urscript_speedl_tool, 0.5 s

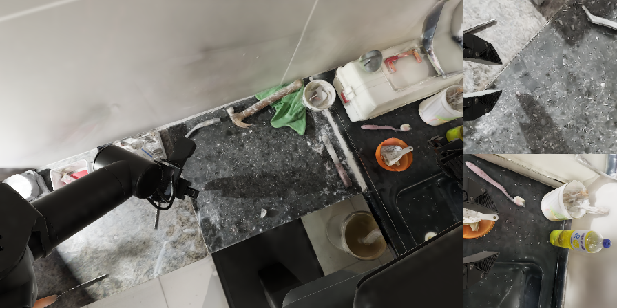R 658 741 177, 46 85 27, 50 0 -87, 60. L -124 844 71, 14 99 -2, 90 -14 -41, 41. Camera 894, 2 97 22, 100 -2 0

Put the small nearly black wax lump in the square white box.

speedl(in_tool([0.000, 0.000, 0.000, 0.00, 0.00, 0.00]), a=5) # right
rq_move(105) # right
speedl(in_tool([0.025, 0.274, 0.035, -0.03, -0.24, 1.60]), a=5) # left
rq_move(151) # left
